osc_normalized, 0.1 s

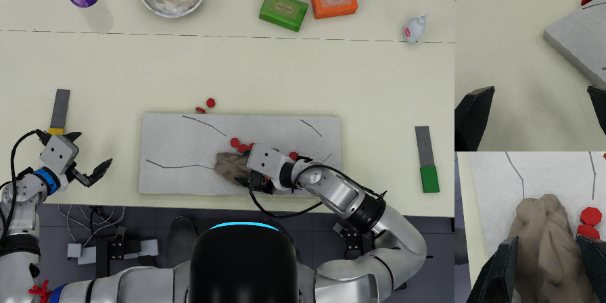R 223 -10 40, 25 77 -59, 94 -33 -3, 50. L 254 290 69, 64 -53 -56, -64 -77 0, 80. Camera 76 23 921, 20 0 -98, 0 -100 0

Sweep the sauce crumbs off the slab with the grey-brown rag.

[0.057, -0.023, 0.002, -0.001, 0.007, 0.005, 0.75, 0.000, 0.000, 0.000, 0.000, 0.000, 0.000, -1.00]
